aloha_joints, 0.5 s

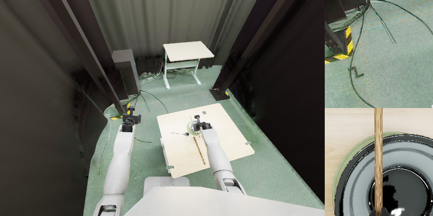R joints -4 -5 -2 68 15 -41 21, 587 -262 85, 48 10 -87, 22 -97 1, 5. L joints -7 8 1 -98 -1 39 0, 590 295 274, 79 10 -61, 0 -99 -15, 89. Torso joints -135. Base. Camera 159 59 999, 57 0 -82, 0 -100 1
[-0.118, 0.136, 0.019, -1.710, -0.019, 0.687, 0.000, 0.99, -0.078, -0.090, -0.032, 1.186, 0.256, -0.707, 0.369, 0.05, -0.135, 0.000, 0.000, 0.000]

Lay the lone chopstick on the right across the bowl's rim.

[-0.118, 0.136, 0.019, -1.710, -0.019, 0.687, 0.000, 0.99, -0.099, -0.090, -0.032, 1.126, 0.255, -0.666, 0.360, 0.00, -0.135, 0.000, 0.000, 0.000]
